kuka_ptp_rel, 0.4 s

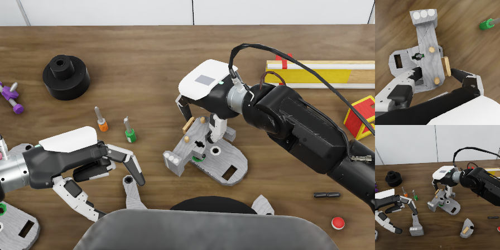R joints -50 -17 49 5 -41 10 43, 481 19 67, -12 17 -98, 72 69 3, 46, tips -5 107 186, -5 172 180, -14 122 115, -33 124 111, -52 127 109. L joints -4 40 -6 -23 -15 4 -50, 293 134 180, -51 -70 -49, 74 -66 17, 60, tips 9 100 184, 8 180 179, 17 123 114, 36 124 110, 55 127 108. Camera -5 -6 864, 52 5 -85, 0 -100 -6

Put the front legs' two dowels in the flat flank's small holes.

R: PTP_REL {A1 0.07, A2 1.67, A3 -0.80, A4 3.77, A5 0.16, A6 0.11, A7 0.54}
R: GRIP(28.9)
L: GRIP(68.2)
